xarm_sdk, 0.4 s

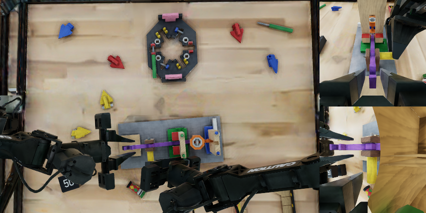R -106 39 71, 20 68 -70, 6 -72 -69, 32. L -63 97 83, 6 -82 -57, -100 -7 -1, 26. Camera 3 -4 870, 5 3 -100, 0 -100 -3
right.set_servo_cartesian([-105.5, 38.9, 71.1, -135.7, -10.6, -5.4])
right.set_gripper_position(337)
left.set_servo_cartesian([-62.6, 97.1, 83.2, -179.4, -55.1, -86.6])
left.set_gripper_position(279)

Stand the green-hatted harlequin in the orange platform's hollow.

right.set_servo_cartesian([-108.1, 35.4, 77.9, -135.7, -10.4, -5.1])
right.set_gripper_position(346)
left.set_servo_cartesian([-62.6, 99.8, 87.3, -179.4, -55.0, -86.6])
left.set_gripper_position(283)
